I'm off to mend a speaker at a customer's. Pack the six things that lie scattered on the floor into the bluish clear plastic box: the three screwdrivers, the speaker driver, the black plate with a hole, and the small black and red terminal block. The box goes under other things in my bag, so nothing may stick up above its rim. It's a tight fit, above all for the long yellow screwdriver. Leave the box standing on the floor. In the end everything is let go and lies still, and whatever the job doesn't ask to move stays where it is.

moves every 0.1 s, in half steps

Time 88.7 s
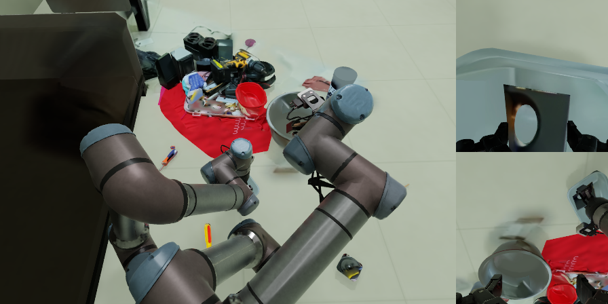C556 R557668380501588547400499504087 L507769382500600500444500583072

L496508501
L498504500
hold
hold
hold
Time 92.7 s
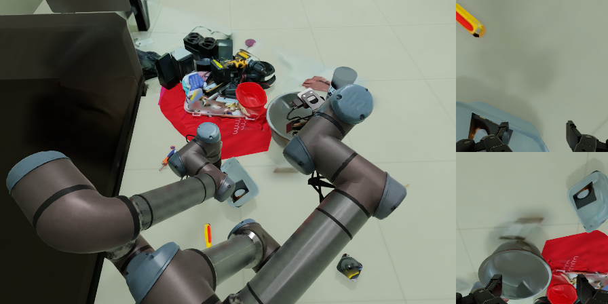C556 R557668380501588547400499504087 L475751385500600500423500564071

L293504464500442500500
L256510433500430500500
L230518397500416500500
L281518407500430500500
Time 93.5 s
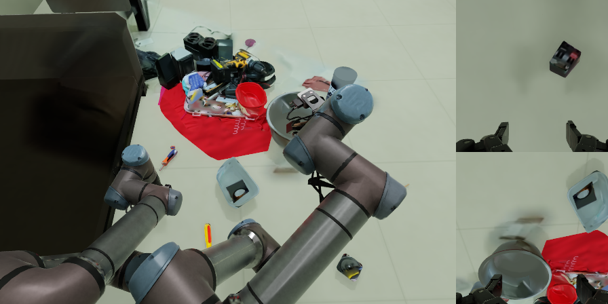C556 R557668380501588547400499504087 L423754365500600500401500512071

L377534374500442500500
L403530393500454500500
L435522421500466500500
L461514451500480500500
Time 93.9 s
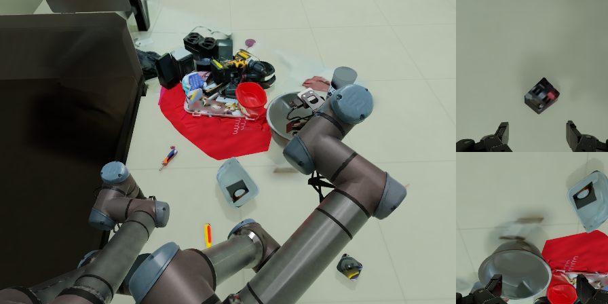C556 R557668380501588547400499504087 L409757352500600500400500490071

L480508471500490500500
L491506486
L496504491
L499504494
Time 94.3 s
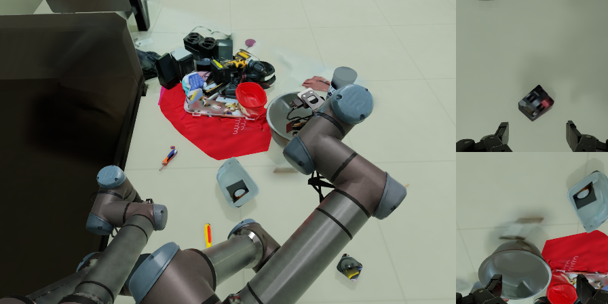C556 R557668380501588547400499504087 L406758349500600501401500486071

L499504496
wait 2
R496504503
R483518507496498503500
R464542515493496507500
R439570522490496510500
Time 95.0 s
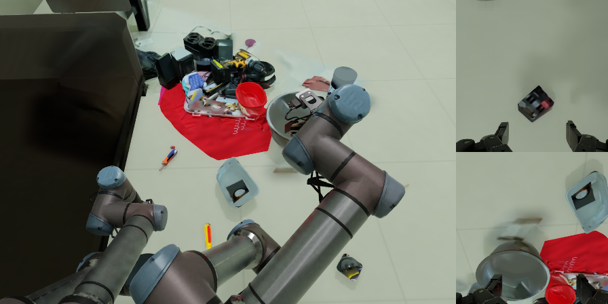C556 R555669381500589546400498503087 L406759348500600501401500486071

R410600528484494513500
R380626530479492517500
R348652525475490517500
R319674512471488516500
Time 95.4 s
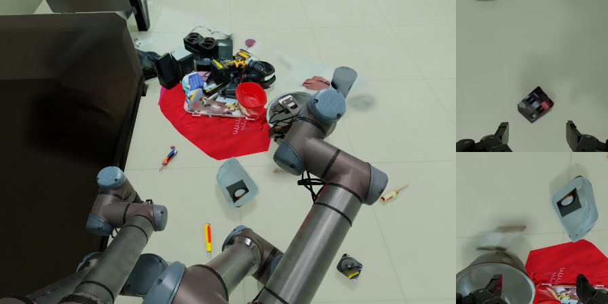C556 R542683385492592539400492501087 L406759348500600500401500486071

R352640505476492511500
R336652486473490509500
R320666465471490506500
R297686437468488502500
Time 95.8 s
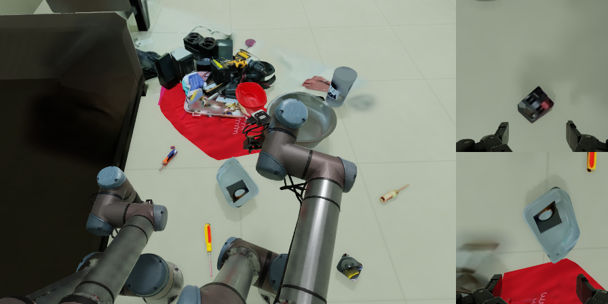C556 R525699385487595529401487498087 L406759348500600500401500486071

R335652441474490501500
R330660416473490497500
R331664389474490493500
R369630406478492494500
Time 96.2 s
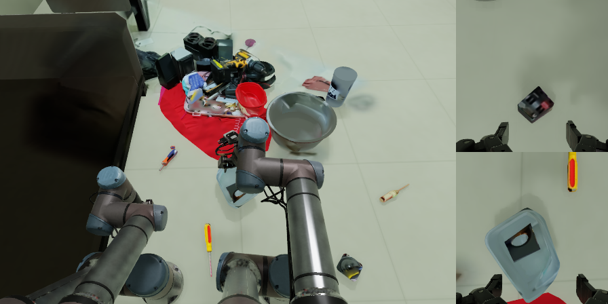C556 R503719377486597517401486495087 L406759348500600500401500486071

R366638380480492490500
R374642360479492488500
R380648339480490484500
R391646324482490481500
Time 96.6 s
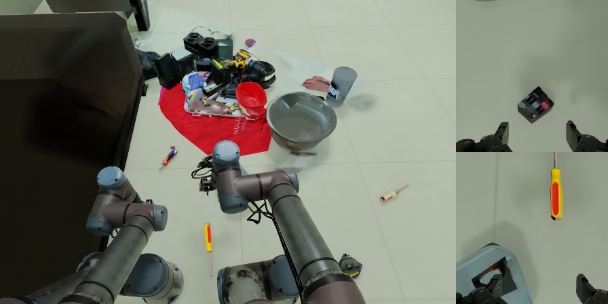C556 R486737362489599508401490493087 L406759348500600500401500486071

R412634326486490480500
R435616340488490482500
R457594366493492485500
R474568399496494489500
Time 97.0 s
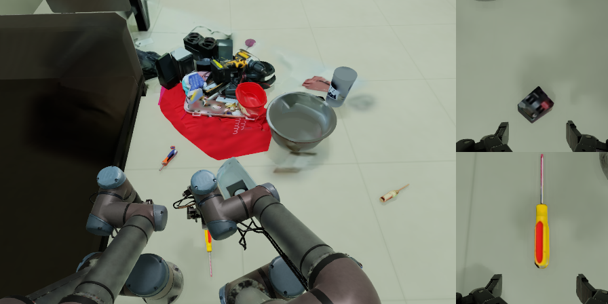C556 R475753340497600501401498488087 L406759348500600500401500486071

R485542436496496493500
R492524463
R496512480
R498506490
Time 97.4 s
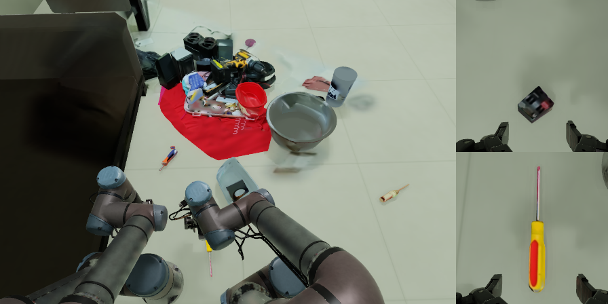C556 R474757334500600500401500487087 L406759348500600500401500486071

R499504496
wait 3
R501516494
R503548483
R506578470
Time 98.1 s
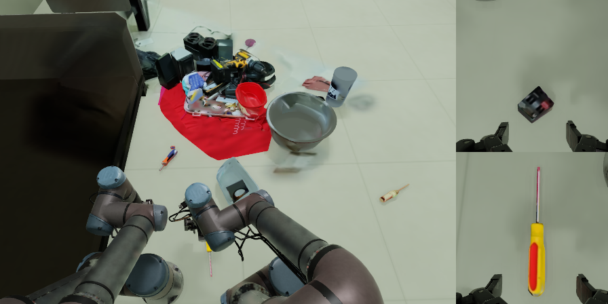C556 R474758333500600500401500487087 L406759348500600500401500486071

R507584466500502500500
R506568470
R504544479
R502524487
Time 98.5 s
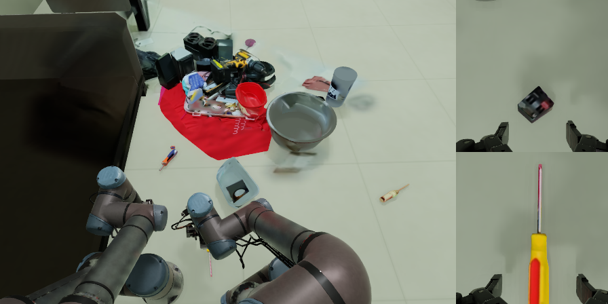C556 R474768330500600500401500488087 L406759348500600500401500486071

R501512494
R502506498
hold
hold
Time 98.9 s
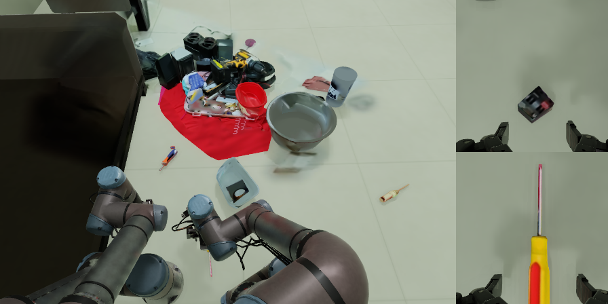C556 R475769329500600500401500488087 L406759348500600500401500486071

hold
hold
R500500500500500500460
R500498500500500500460
R500498500500500500460
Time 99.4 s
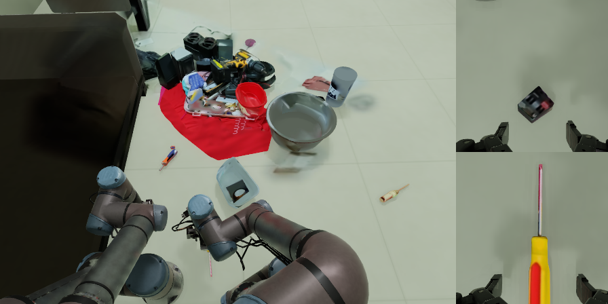C556 R475769329500600500401500488081 L406759348500600500401500486071

hold
R500498500500500500460
R498498500500500500460
R498500500500500500460
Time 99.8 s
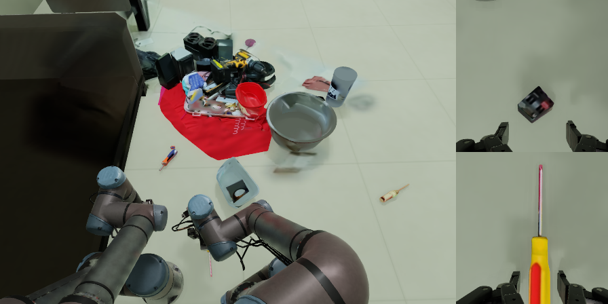C556 R475769329500600500401500488048 L406759348500600500401500486071

R498500500500500500460
R498500500500500500462
R498500500500500500475
R498488500500500500475
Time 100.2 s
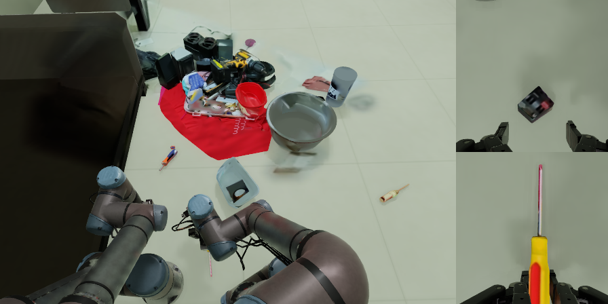C556 R475769329500600500401500488026 L406759348500600500401500486071

R500476500500500500475
R500464500
R500456500
R500454500
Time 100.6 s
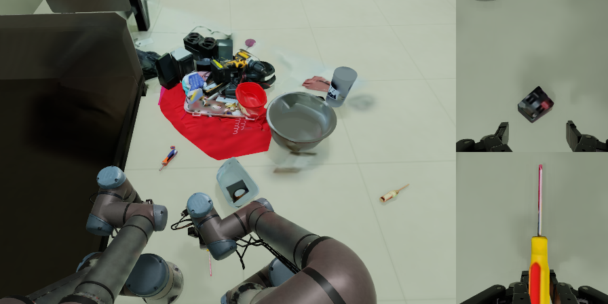C556 R475766329500600500401500488026 L406759348500600500401500486071

R500464500
R500474500
R500486500
R500492500
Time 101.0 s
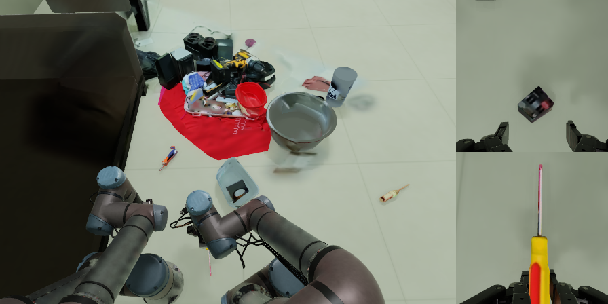C556 R475762329500600500401500488026 L406759348500600500401500486071

hold
hold
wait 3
R501498504500506500490
R501498506500512500490
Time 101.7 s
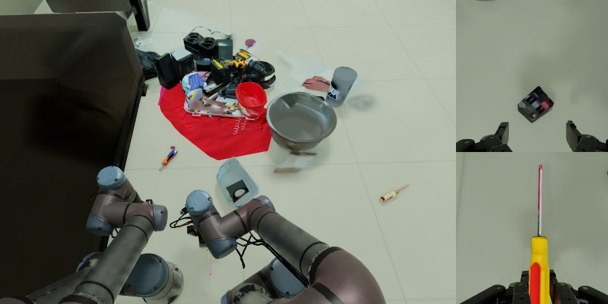C556 R475761329500600500401500488026 L406759348500600500401500486071

R502496512500522500490
R504494518500530500490
R505490524500540502490
R506488527498550502490
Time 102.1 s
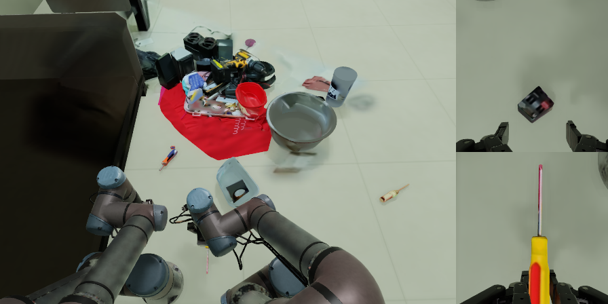C556 R475761331500600500400500500026 L406759348500600500401500486071

R506486531498558502490
R509484537496566503490
R510482541496574503490
R513482544496580503490
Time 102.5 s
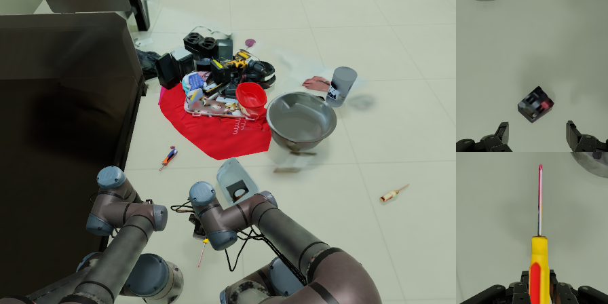C556 R476759335499600499403499526026 L406759348500600500401500486071

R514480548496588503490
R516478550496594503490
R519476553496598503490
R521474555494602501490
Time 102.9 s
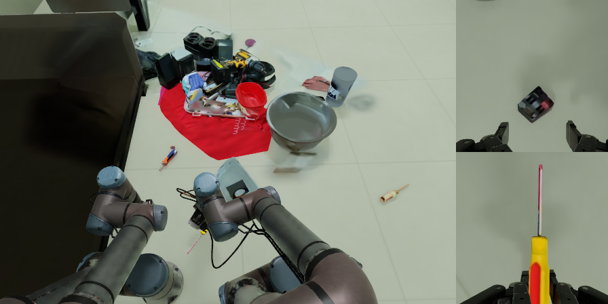C556 R478756341497600498420499560026 L406759348500600500401500486071

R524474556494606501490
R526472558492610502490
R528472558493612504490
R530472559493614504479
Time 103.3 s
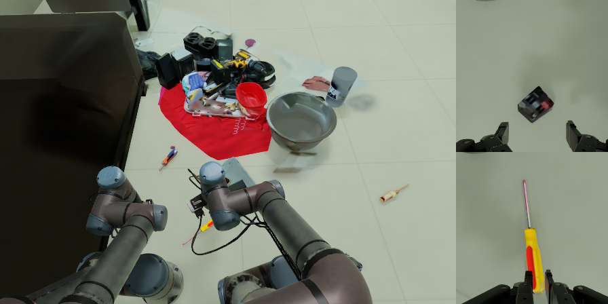C556 R481753348495600497454500589015 L406759348500600500401500486071

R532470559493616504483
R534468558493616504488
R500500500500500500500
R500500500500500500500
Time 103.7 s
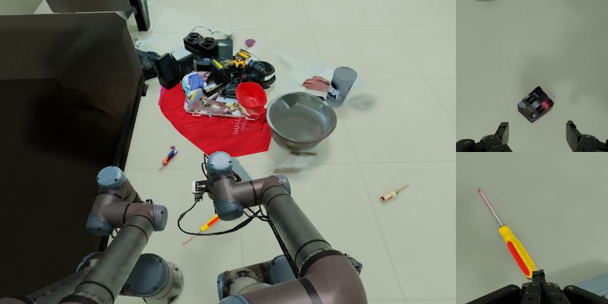C556 R484750354493600497492502600001 L406759348500600500401500486071

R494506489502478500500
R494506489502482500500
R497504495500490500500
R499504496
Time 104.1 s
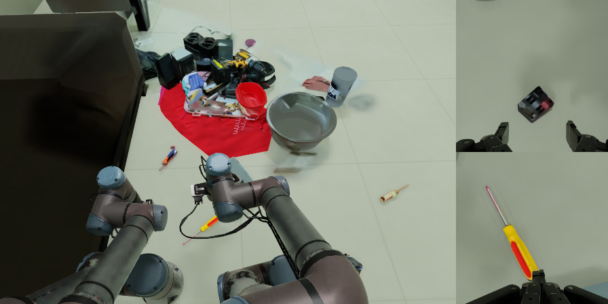C556 R483750352493600497484502599001 L406759348500600500401500486071

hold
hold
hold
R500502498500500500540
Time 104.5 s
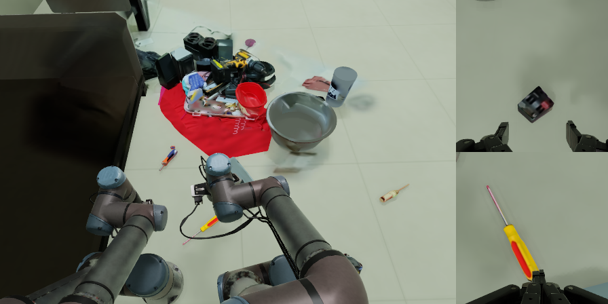C556 R483750352494600497483502599001 L406759348500600500401500486071

R500502498500500500540
R500500500500500500540
R500500500500500500540
R500500500500500500540
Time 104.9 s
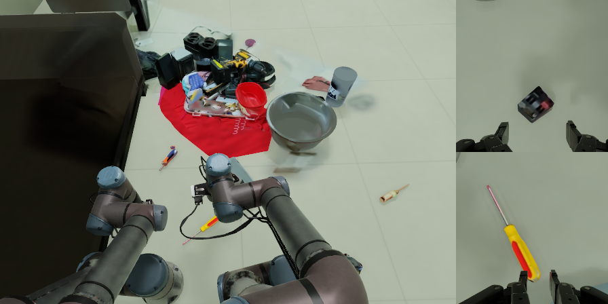C556 R483751352494600497483502599035 L406759348500600500401500486071

R500500500500500500525
R500500500500500500514
R500500500500500500514
R500500500500500500505
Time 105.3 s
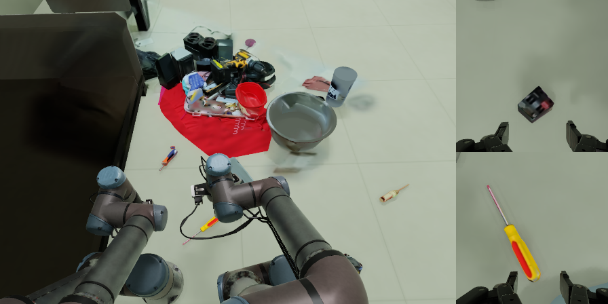C556 R483751352494600497483502599054 L406759348500600500401500486071

R500504498502490498500
R496514491504470497500
R492528481505442493500
R490540471508420490500
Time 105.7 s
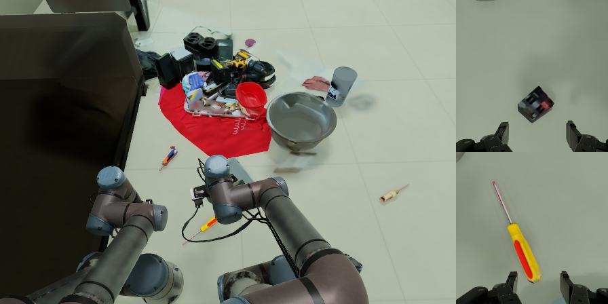C556 R483752351495600498473501596054 L406759348500600500401500486071

R489546467508410490500
R492540471506420491500
R494528479505442493500
R497518486503464495500
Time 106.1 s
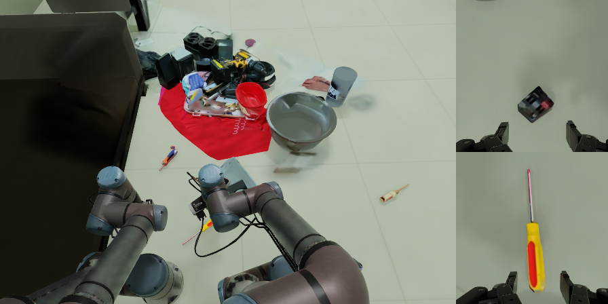C556 R482757348499600499443500582054 L406759348500600500401500486071

R498510492502480498500
R499504496502490500500
hold
hold
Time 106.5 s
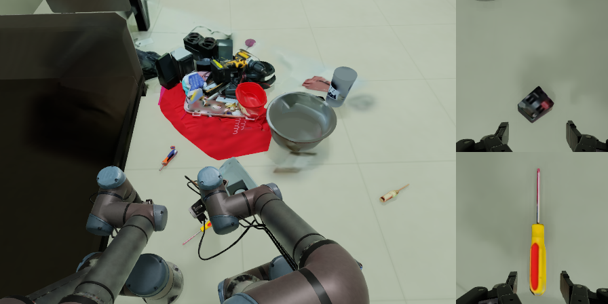C556 R481758347500600500438500579054 L406759348500600500401500486071

hold
hold
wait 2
R496516499
R486548493
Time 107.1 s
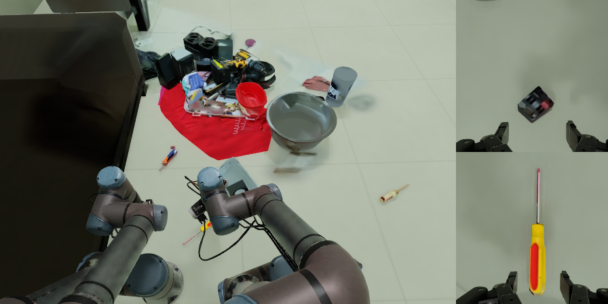C556 R481758347500600501438499578054 L406759348500600500401500486071

R476578484
R476584480
R480568484
R487546486
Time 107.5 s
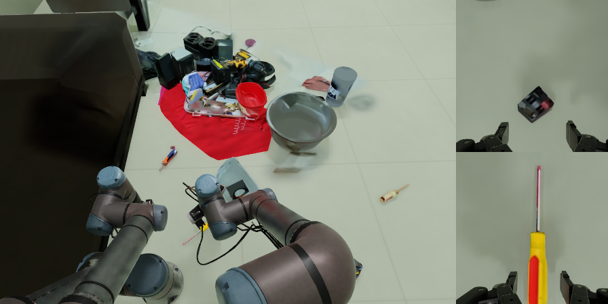C556 R479767345500600501438499578054 L406759348500600500401500486071

R494526491
R497514495
R500506498
hold
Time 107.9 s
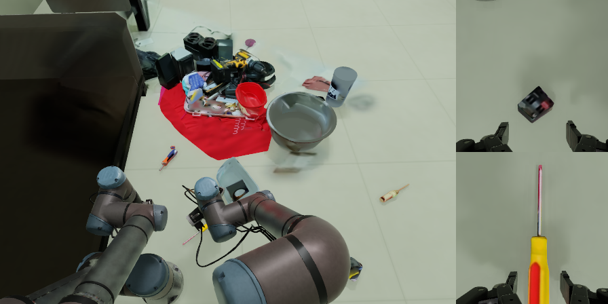C556 R478769344500600501438499578054 L406759348500600500401500486071

hold
hold
R502502500498500498460
R502502500498500498460
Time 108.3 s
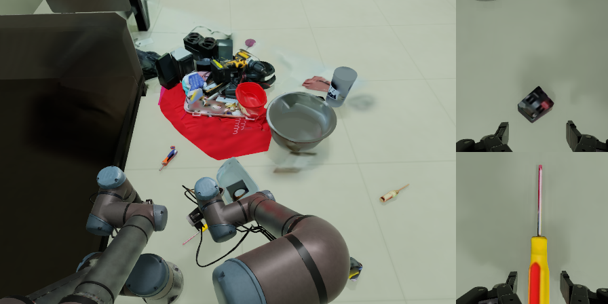C556 R478769344500600500438500578054 L406759348500600500401500486071

R502500500498500498460
hold
R500500500500500500460
R500500500500500500475
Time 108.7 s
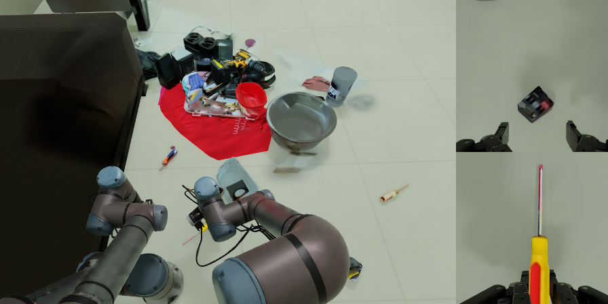C556 R478769344500600500438500578025 L406759348500600500401500486071

R500488500500500500475
R500476500500500500475
R500464500
R498456502
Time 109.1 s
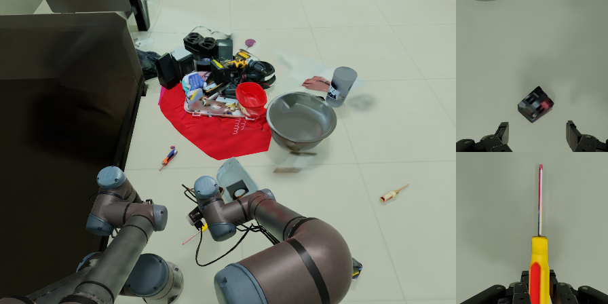C556 R478767344500600500438500578025 L406759348500600500401500486071

R498452502
R498450502
R500448500
R500450500
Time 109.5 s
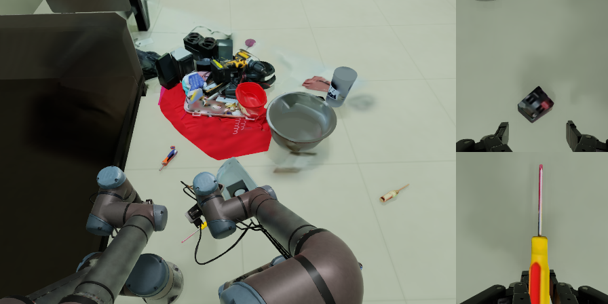C556 R478762344500600500438500578025 L406759348500600500401500486071

R500462500
R500474500
R500484500
R500492502
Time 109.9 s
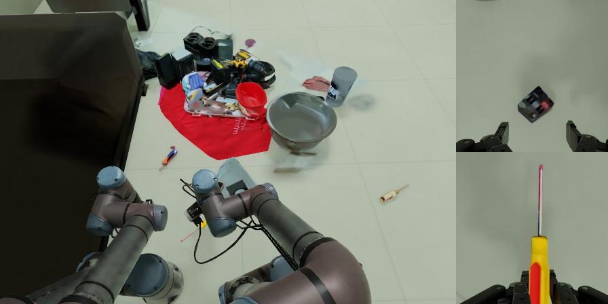C556 R478757344500600500438500578025 L406759348500600500401500486071

R500496502
hold
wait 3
R500500502500504500490
R501498504500508500490
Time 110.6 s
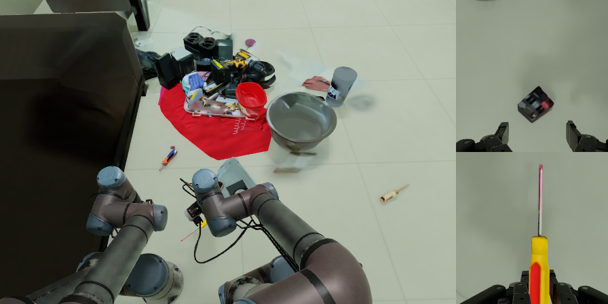C556 R478757344500600500438500578025 L406759348500600500401500486071

R504496509500518502490
R505492515500530502490
R509488523498542502490
R512484528498554502490
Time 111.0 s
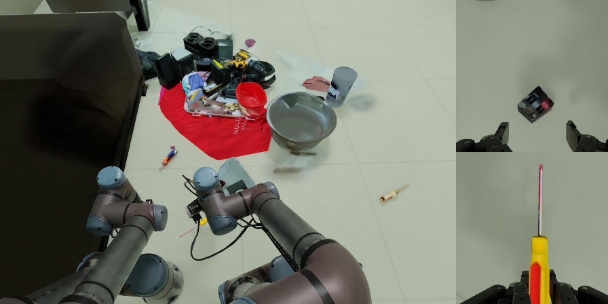C556 R479756346500600500447500585025 L406759348500600500401500486071

R515480534496566503490
R520478539497576505490
R523474542495584505490
R528472547495592505490
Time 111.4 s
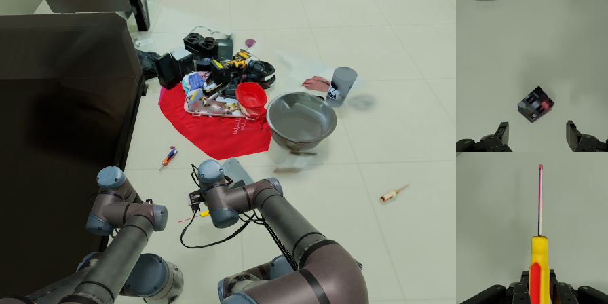C556 R481754351498600499474501597025 L406759348500600500401500486071

R530470549493598506490
R533468552493604506490
R535466554493610506490
R538464556493612506490
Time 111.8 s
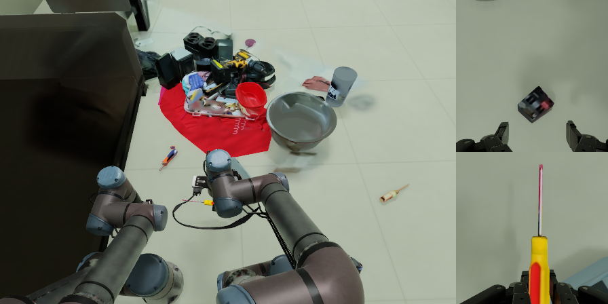C556 R485750357495600498516503599025 L406759348500600500401500486071

R542462555491614506490
R543462552491614506490
R545462552491614506490
R545462550491612506490
